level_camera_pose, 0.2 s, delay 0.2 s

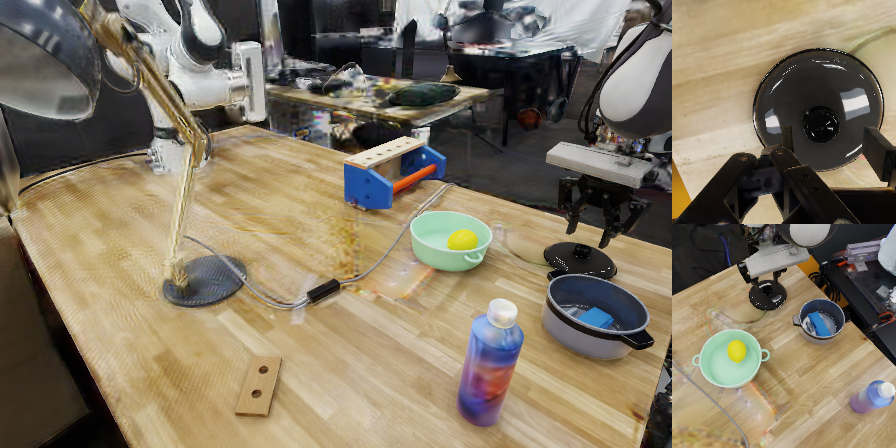R 453 367 583, 1 100 0, -53 1 85, 54. Camera 428, -1 49 87, 100 2 0
R613592396501600500447501585054

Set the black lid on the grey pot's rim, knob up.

R613594396501600500447501585055
